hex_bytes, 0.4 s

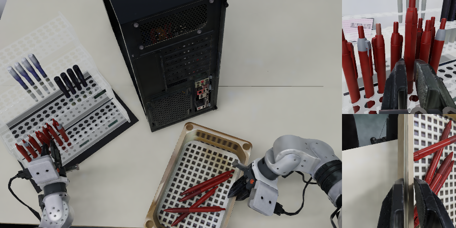R 88 792 190, -58 76 -30, -81 -49 33, 9. L -348 762 314, -28 1 96, 96 3 28, 9. Camera 868, -6 89 45, 100 7 0

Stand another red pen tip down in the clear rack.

800800800800800800FFF77F80480C81A7BB81BFFF
